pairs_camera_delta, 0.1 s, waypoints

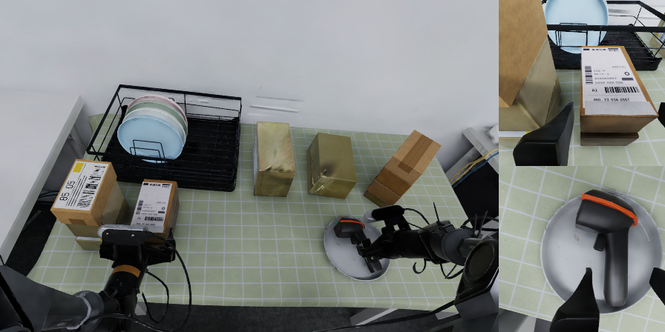R 318 207 763, -20 31 93, 95 -16 26, 69. L -235 151 682, -3 -42 91, 99 10 7, 99. Camera 765, 11 -61 -79

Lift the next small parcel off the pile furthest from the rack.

R: position x=+20 y=-41 z=-18 rotation rx=+0.0 ry=+2.6 rz=+3.8 grip=+30 | L: position x=+2 y=+10 z=-37 rotation rx=-0.1 ry=+0.0 rz=+0.4 grip=+1
